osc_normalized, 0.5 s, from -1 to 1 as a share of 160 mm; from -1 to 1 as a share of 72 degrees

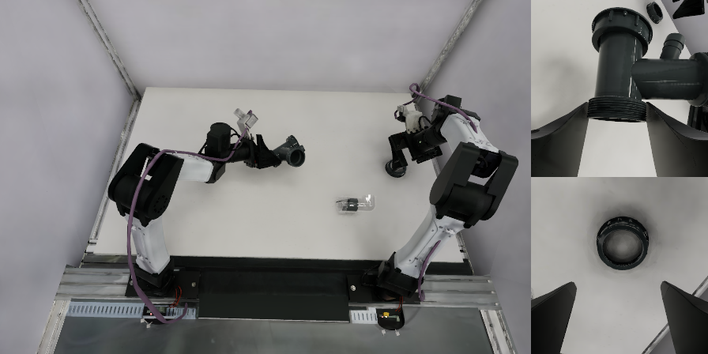R 381 -431 75, 29 13 -95, 34 -94 -2, 88. L 377 6 97, 39 -89 -25, -60 -45 67, 57. Camera -120 20 846, 49 1 -87, 2 -100 0

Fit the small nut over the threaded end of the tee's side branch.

[0.109, 0.011, -0.329, -0.004, -0.003, -0.010, -1.00, 0.004, 0.002, 0.001, -0.001, 0.001, -0.003, 0.61]
